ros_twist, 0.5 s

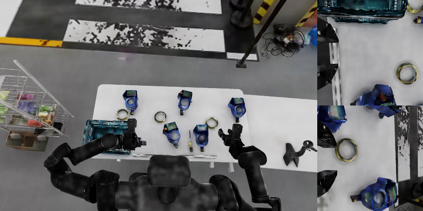R 396 -412 181, 66 -3 -75, -4 -100 0, 43. L 290 148 202, 16 -19 -97, -1 -98 19, 42. Camera 18 45 1450, 40 -1 -92, 3 -100 2

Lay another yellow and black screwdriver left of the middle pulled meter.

right_twist: {linear: {x: 0.000, y: 0.000, z: 0.000}, angular: {x: 0.00, y: 0.00, z: 0.00}}
right_gripper: {position: 0.043}
left_twist: {linear: {x: 0.010, y: 0.262, z: -0.002}, angular: {x: 0.24, y: 0.21, z: -0.06}}
left_gripper: {position: 0.043}
